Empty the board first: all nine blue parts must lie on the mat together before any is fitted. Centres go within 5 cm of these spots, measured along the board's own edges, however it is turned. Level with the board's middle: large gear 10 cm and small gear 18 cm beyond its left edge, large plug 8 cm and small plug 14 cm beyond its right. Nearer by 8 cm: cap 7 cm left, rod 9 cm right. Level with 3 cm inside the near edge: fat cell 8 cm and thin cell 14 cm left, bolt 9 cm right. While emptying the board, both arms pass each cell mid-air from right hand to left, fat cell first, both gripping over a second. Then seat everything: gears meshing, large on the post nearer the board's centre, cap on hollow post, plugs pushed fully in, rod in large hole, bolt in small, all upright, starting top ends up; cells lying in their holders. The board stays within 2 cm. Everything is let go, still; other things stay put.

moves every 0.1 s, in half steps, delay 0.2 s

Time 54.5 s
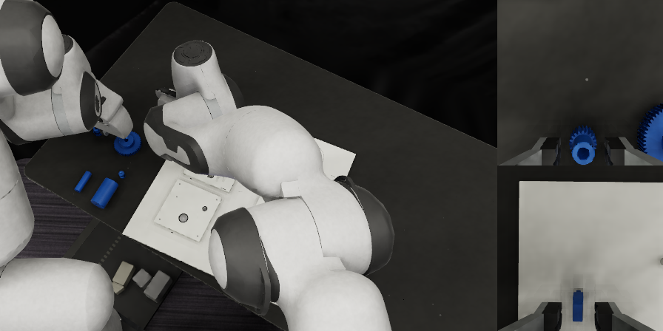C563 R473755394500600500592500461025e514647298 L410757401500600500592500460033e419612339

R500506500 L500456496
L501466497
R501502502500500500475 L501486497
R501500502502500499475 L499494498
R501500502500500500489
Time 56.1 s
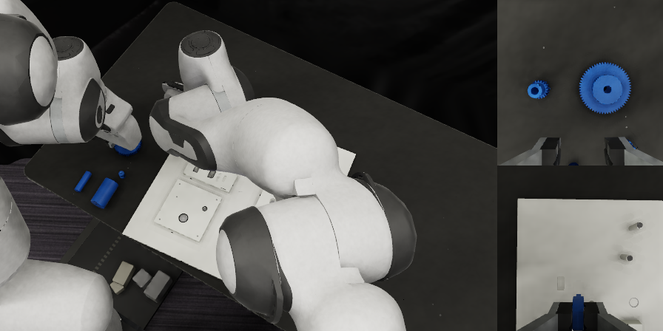C563 R485744388501600499592499461008e520634292 L420747381497600493591499460033e424602324

R610496422 L523512456
R612496421 L514514473
R614496422 L502510492
R614498425 L501506497
R614498425
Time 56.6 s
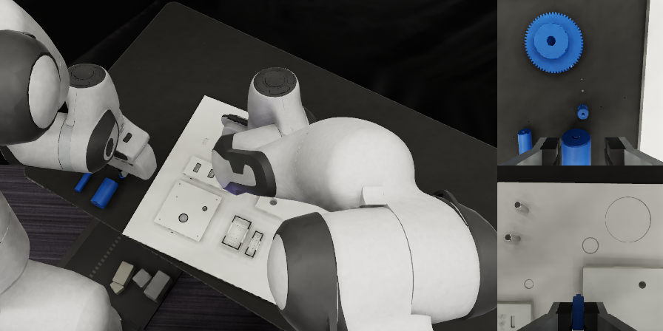C563 R515744368500600500592499461008e533618281 L426749369495599489592500460033e427600320

R614498425501502502493
R613496423
R613496423
R614498425
R614498425
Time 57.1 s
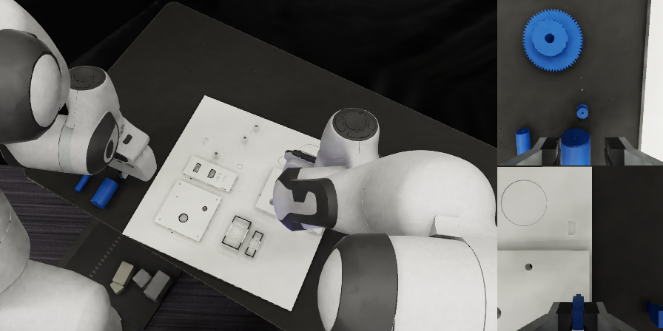C563 R545744349500600500591500459008e543609271 L426750370495599489592500460033e427600320

R611504429
R608506428
R580534447
R555556463
R517560490
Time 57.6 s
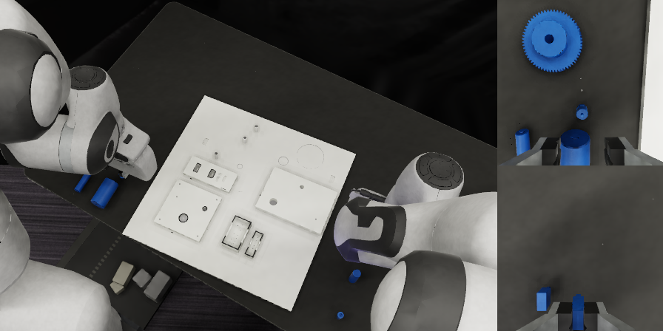C563 R573746331500600500591500459008e551607264 L426750370495599489592500460033e427600321

R505546501
R501520506
R499512503
R502510499
R503508501
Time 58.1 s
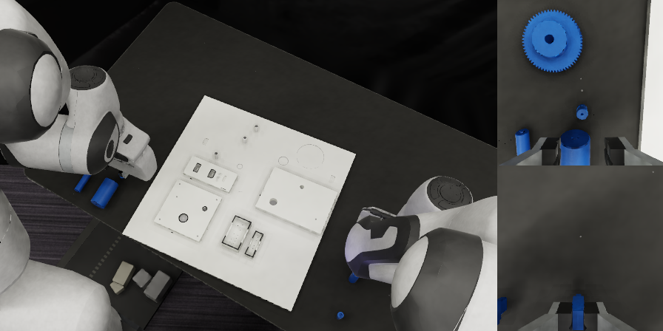C563 R575757330499600500592501460008e556612269 L426750370495599489592500460033e427600321

hold
hold
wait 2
R502500499500500500518
R502500499500500500517
R502500499500500500517
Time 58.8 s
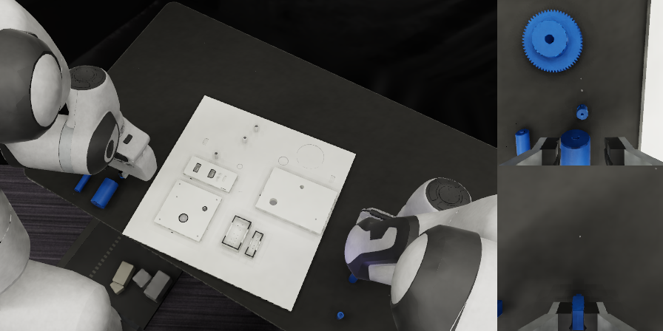C563 R575757330499600500592501460008e556613270 L426750370495599489592500460033e427600321

hold
R500486500
R500476500
R499462498
R498456497
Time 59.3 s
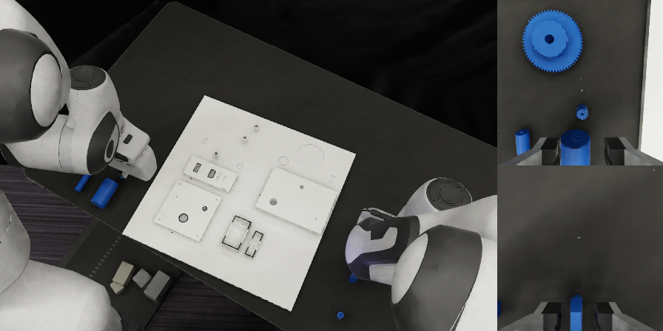C563 R575756330500600500592500460025e556612269 L426750370495599489592500460033e427600321

R495460496
R498468497
R498484497
R499496498
hold
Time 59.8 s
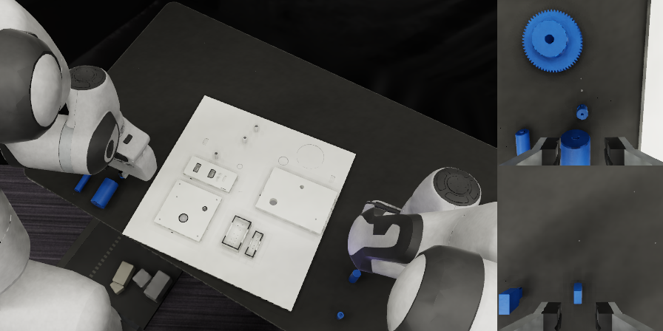C563 R575748330500600500592500460025e553607263 L426750370495599489592500460033e427600321

hold
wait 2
R493486492 L505514509
R487472485 L507526517
R463468459494500501507 L508540518
R444474440490500503507 L504544511
